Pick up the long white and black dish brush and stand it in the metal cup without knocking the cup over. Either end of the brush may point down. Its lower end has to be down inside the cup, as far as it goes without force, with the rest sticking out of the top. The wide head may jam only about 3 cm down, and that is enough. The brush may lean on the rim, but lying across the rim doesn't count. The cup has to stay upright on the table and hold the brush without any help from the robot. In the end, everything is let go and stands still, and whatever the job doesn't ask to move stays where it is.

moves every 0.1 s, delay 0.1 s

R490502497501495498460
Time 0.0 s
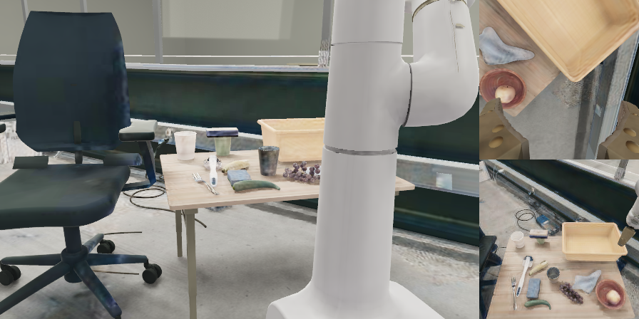C515 R611525617504599512451512413143e632451517

R479503493501491497460
R469503490502488496460
R465503490502486495460e487483494
R466503489502487496460e486483495
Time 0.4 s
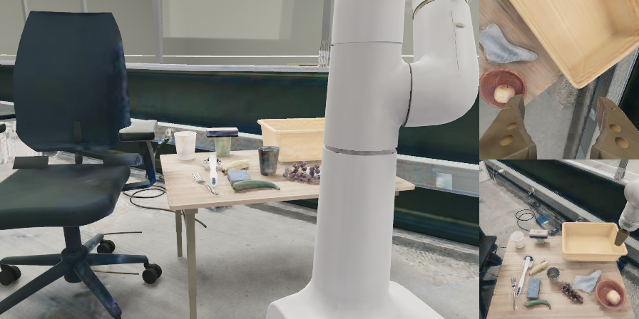C515 R600527613507599515467516407081e629448516

R466502490502488496461
R465503489502488495477
R462504489502487495491
R473502493502491497500
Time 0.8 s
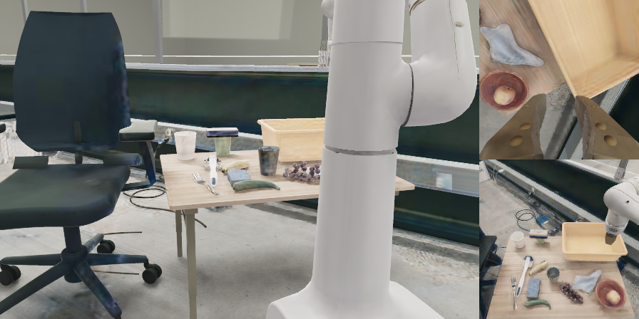C515 R588529609510598518483520404051e625444515

R474503493502491498500
R469505491502489497500
R462505488502488496500
R473503492501492497500e487492502
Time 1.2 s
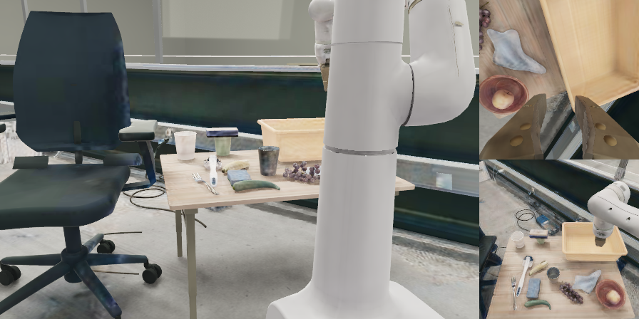C515 R576532605512597522497522403051e622442515

R474503493501491497500e487493503
R470505491502489496500
R462506489502487496500
R474504492501491497500
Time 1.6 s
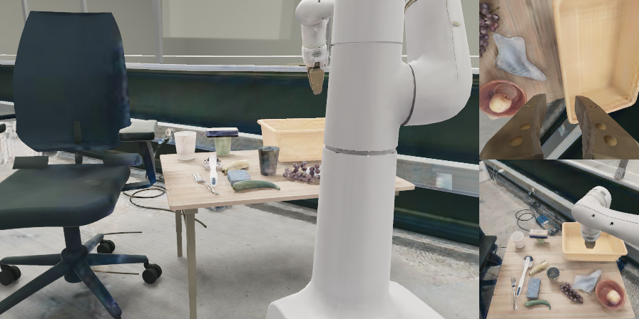C515 R567534602513596525510524403051e618441517

R474504493501491497500
R470506491502489496500
R462508488502487496500
R475504492501492498500
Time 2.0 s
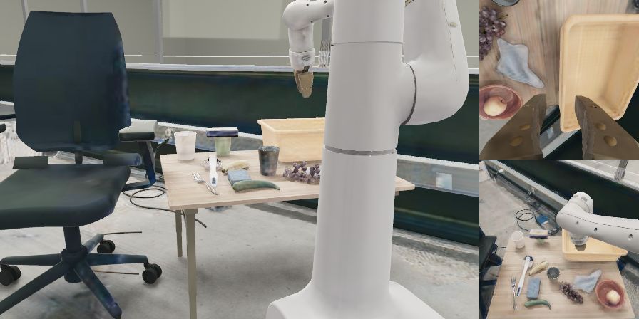C515 R556536599514595529524525406051e613440520

R475505493501492498500
R470507491502489496500
R462509488502486496500
R475506492501491497500
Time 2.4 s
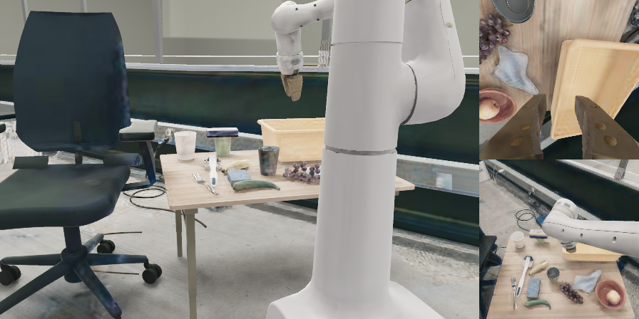C515 R545539595514593533538526411051e609441523

R476507492501492497500
R471510490502489496500
R464512487501487496500
R463512488501486496500
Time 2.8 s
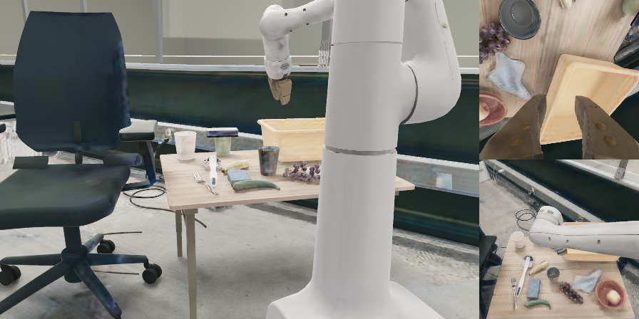C515 R535542592514592537551525418051e602442527

R463512488502486495500
R465513487502487495500
R465514487501487495500
R465514488501486495500
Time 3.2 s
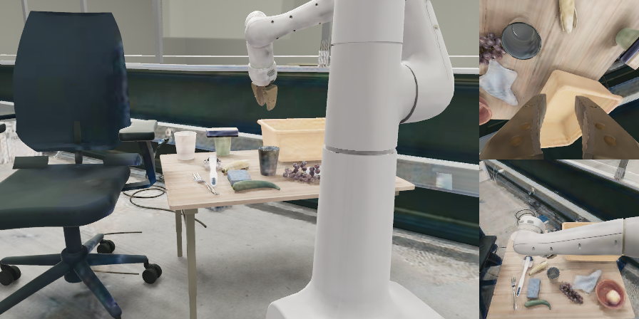C515 R520547588513590542568523431051e593444534

R465514488501486496500
R466515487502486496500
R466516487502486495500
R468516487501487495500
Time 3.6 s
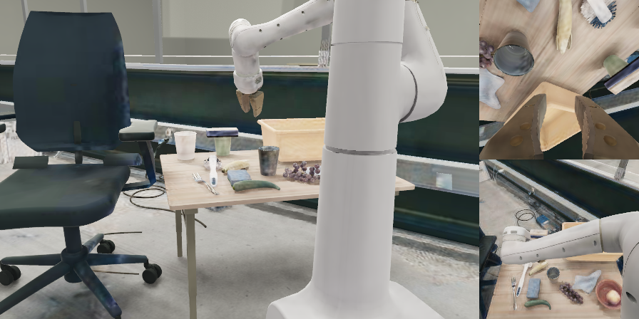C515 R507552583510588547581520445051e582447539

R468517488501487495500
R468519489502486495500e466505510
R470519489501487495500e467504508
R470519489502487495500
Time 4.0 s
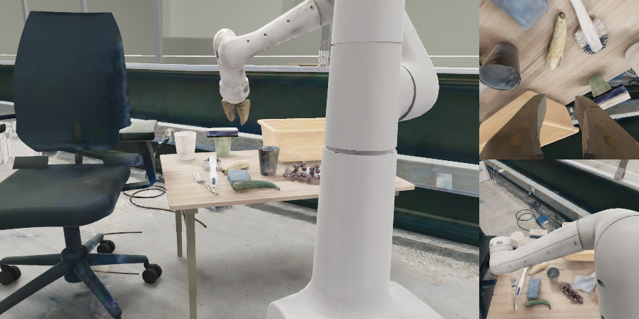C515 R497558580507586550590516459051e572450543

R470522489502486495500
R474522489501487495500
R476524490501487495500
R476526491502486495500
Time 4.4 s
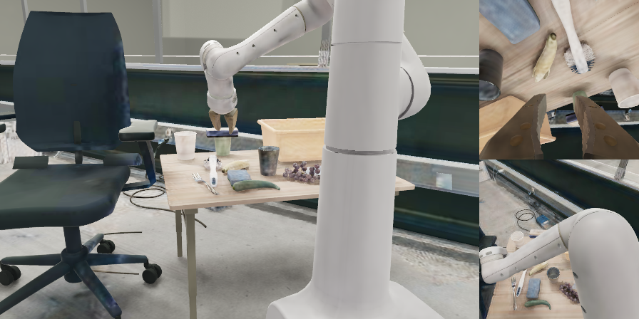C515 R486566577503584554596511476051e561453546

R478526490501487495500
R484524492501489496500
R489522495501490496500
R493519496501491496500
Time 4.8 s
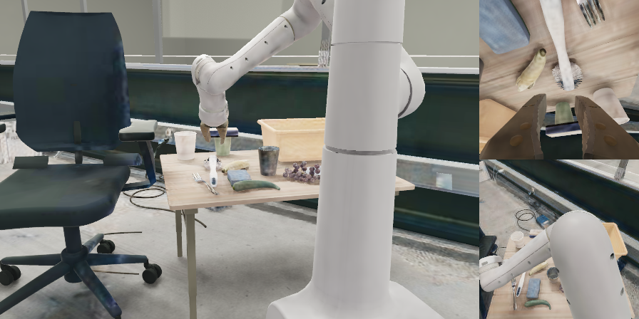C515 R480575575499583556600506493051e553458549

R494515497501492497500
R495512497501494498500
R497510498500495498500
R498509498500495498500
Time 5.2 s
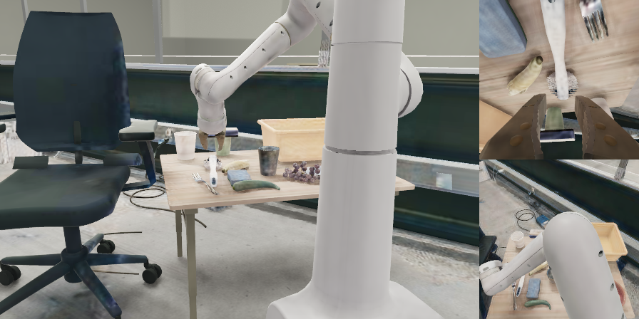C515 R478580574497583556600502502051e549461550

R499508499501496499500
R499508499501496499500
R499508499500496498500
R499507499500496498500
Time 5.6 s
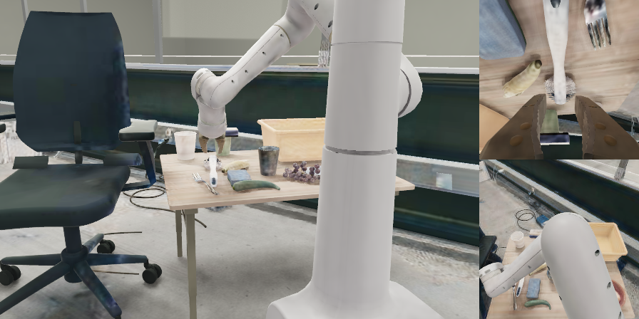C515 R478583574496582557600500507051e548461551

R499504499
R499502499
hold
hold
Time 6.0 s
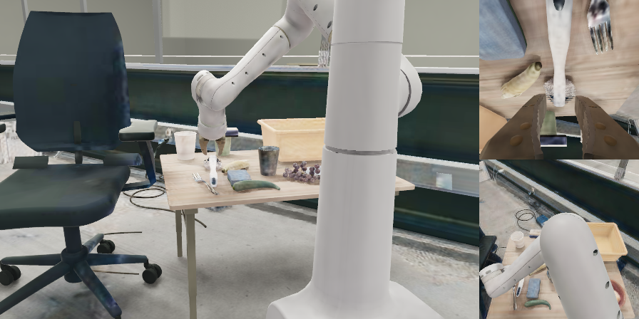C515 R477584574495582557600500509051e547463552

R499513501
R499525503
R500529503
R500525502
R499520502
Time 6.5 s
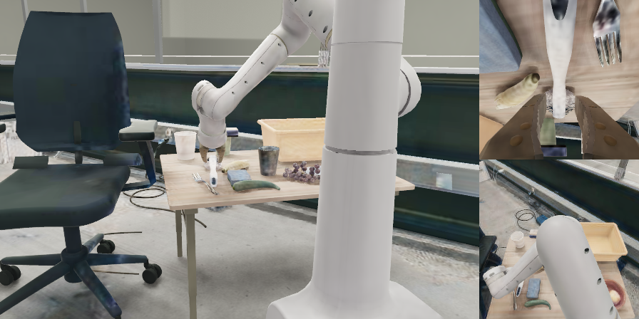C515 R478592575495582557600500509051e544467554

R499517502
R499513502
R499511501
R499508501
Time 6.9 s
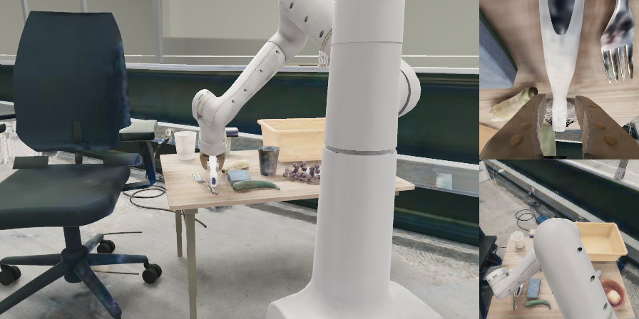C515 R477598576495582557600500509051e542471555

R499507501
R500508501
R501510500
R503511500
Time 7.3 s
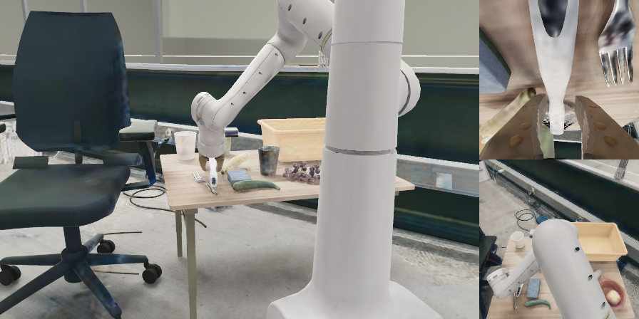C515 R476599577494582558600501509051e541472556

R504511500
R505510499499501499460
R506509499499501499460
R505507499499500499463
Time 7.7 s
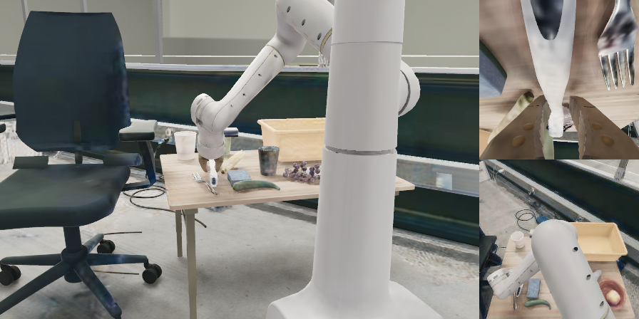C515 R477601577495582557600500509023e541473556

R501502499500500500478
R501502499500500500478
R501502499499500500478
R501502499
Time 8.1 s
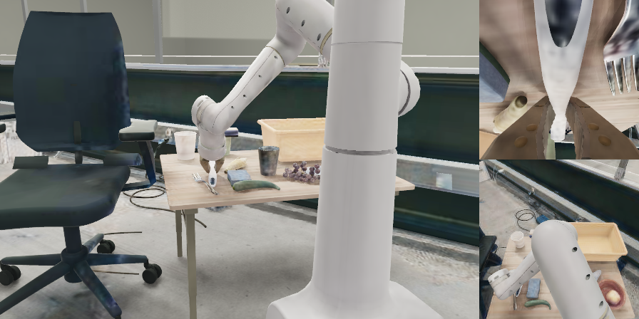C515 R477601577495582557600500509023e541474556

hold
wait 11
R501489499
R501478499
R500459502
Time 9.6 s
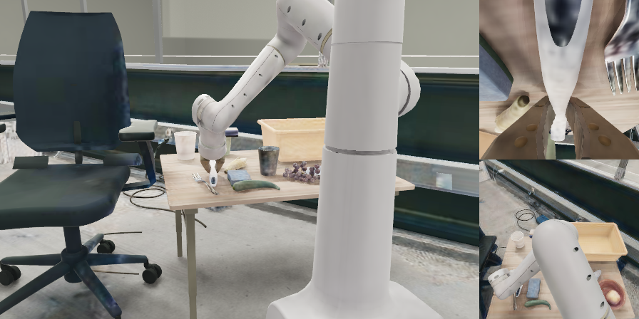C515 R477596576495583556600499509023e544469554

R501449503
R503442503498503503490
R505441502494505505490
R508442505490507507490
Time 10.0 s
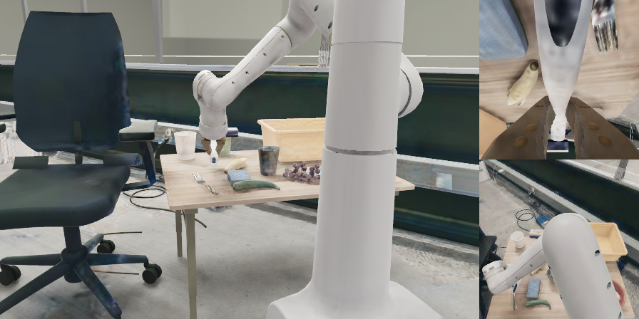C515 R479579575495586551600502506023e554459550

R513445505487509508490
R519450506486510509490
R523454506486510509490
R529462506487510508490
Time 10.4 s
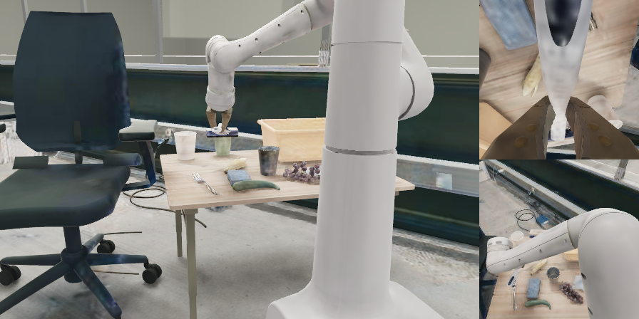C515 R485561575491594532599512493023e573450543

R531467505487510508490
R532473505486510508490
R532477506485511508490
R532483505485511508490
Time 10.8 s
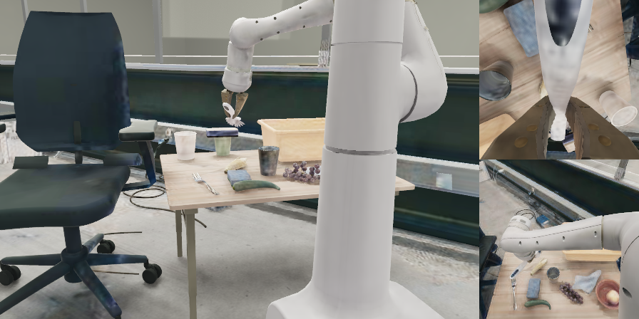C515 R499550575482598511595520475023e592447537

R531486504486510508490
R530490503485510507490
R529492503485510507490
R526495503485510507490
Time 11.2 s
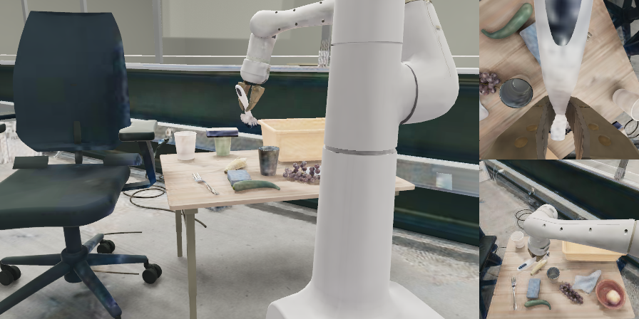C515 R509546575472596493588522458023e605450534

R525496503485510508490
R522496502485509508490
R521497502484509507490
R517498502484509507490
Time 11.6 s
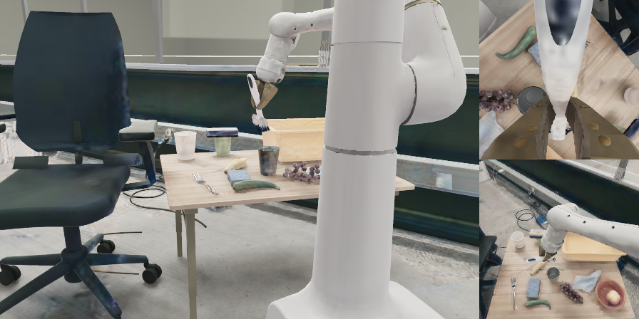C515 R517545576460588476580520443023e613456534

R515499502486509507490
R510499501491506504490
R508499501491505504490
R507498500490506505490
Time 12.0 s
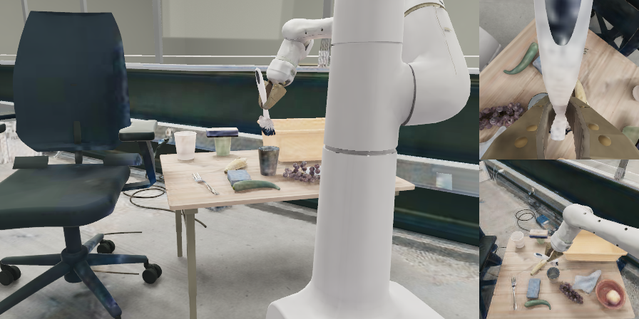C515 R521544576451581467573516433023e619461536

R508499501491506505490
R507498500489506505490
R507498500487507506490
R506500501490506505490
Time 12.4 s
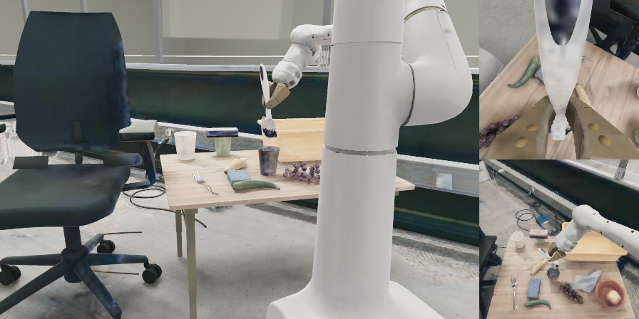C515 R523544575443572460566511426023e622466537

R505499501489506505490
R503497500486508507490
R503499501487507506490
R502500501490506505490
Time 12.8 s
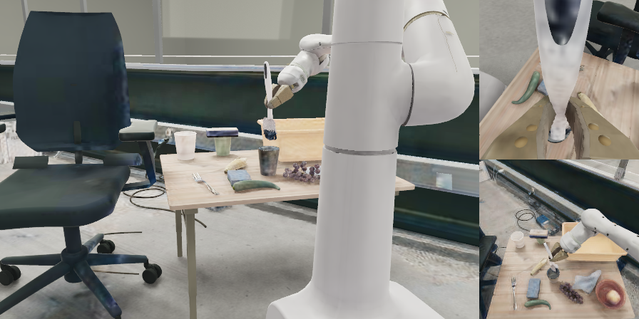C515 R524544575433559454558502418023e626473538

R500499500495503503490
hold
R500498501
R500498501
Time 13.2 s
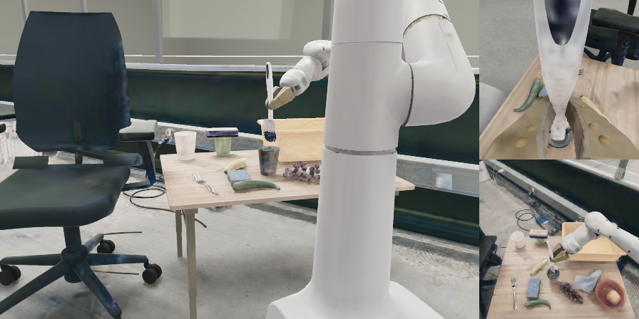C515 R524544576431556454556501417023e628475538

R500498501
R500498500
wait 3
R500506500500500500508
R499513500
R499521500
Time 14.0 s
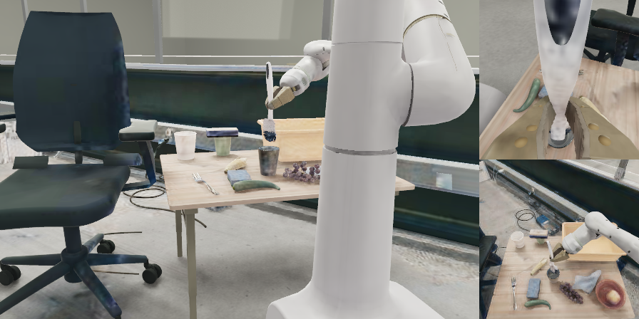C515 R524545576431556454556501417023e628477539

R499525499
R499525499
R499521499
R499516499
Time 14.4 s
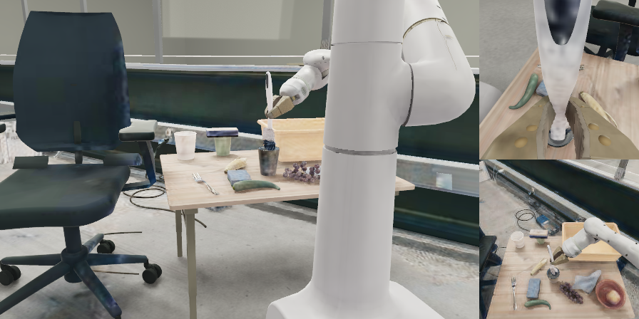C515 R524554576431556454556501417023e628481541

R499513499
R499512499
R499511499
R499510499
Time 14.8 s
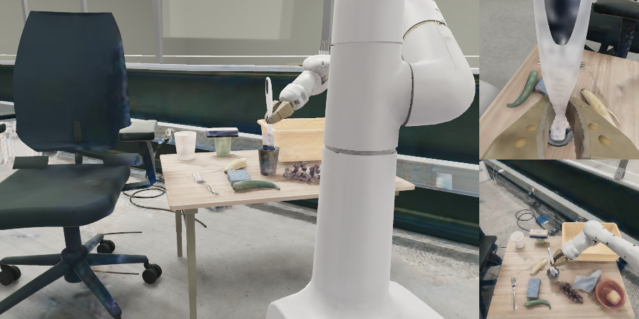C515 R524557576431556454556501417023e628483542

R499509499
R499509499
R499510499
R499508499
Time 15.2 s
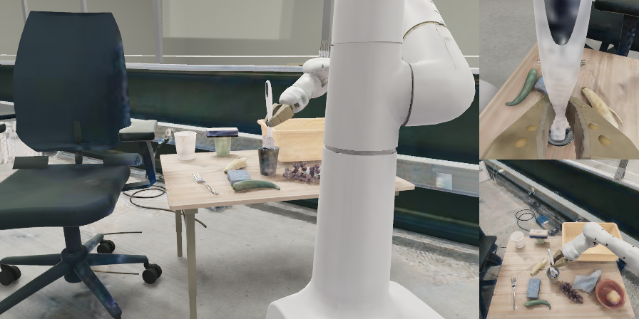C515 R524559576431556454556501417023e628484542

R499506499
R499506499
R499505499
R500505499
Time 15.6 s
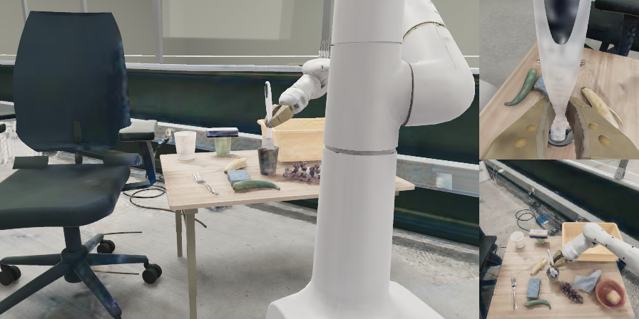C515 R524560576431556454556501417023e628484542

R501505499
R501504499
R501504499
R501504499
R501503499
R501503499
R501503499
R501503499
R501503500
R501503500
R501503500
R501502500
R501502500
R501502500
R501502500
R501502500500500499540
R501502500500500499540
